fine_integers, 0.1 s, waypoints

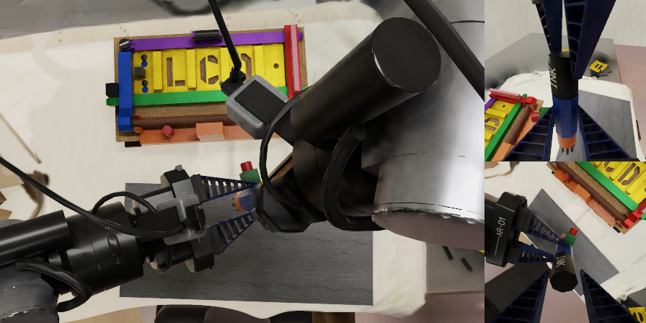R 318 -54 257, -7 28 -96, 68 -69 -25, 46. L 310 -29 201, 29 -91 -30, -95 -31 0, 32. Camera 304 1 749, 10 -3 -100, 0 -100 3
31768,-5370,25674,-26499,-10661,-568,4631,30951,-2859,20118,16938,-12357,12396,3196

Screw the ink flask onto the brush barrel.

31588,-5234,25706,-24938,-14012,-1095,4682,30941,-2863,20106,17010,-12415,12346,0
